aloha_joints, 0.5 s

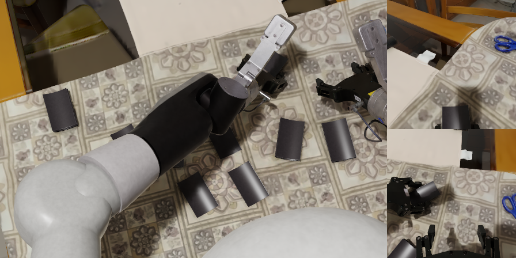R joints -12 53 2 -116 62 49 -15, 451 -306 100, 70 14 -70, 20 -98 0, 69. L joints -71 -8 111 -48 -92 18 9, 531 -196 17, 47 -54 -70, -77 -64 -3, 57. Camera 110 61 1080, 30 -7 -95, -23 -97 0
[-1.236, -0.139, 1.929, -0.838, -1.598, 0.317, 0.161, 0.82, -0.210, 0.917, 0.035, -2.031, 1.080, 0.852, -0.268, 1.00]

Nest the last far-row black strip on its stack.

[-1.216, -0.135, 1.892, -0.833, -1.557, 0.335, 0.155, 0.52, -0.209, 0.917, 0.035, -2.031, 1.080, 0.852, -0.268, 1.00]
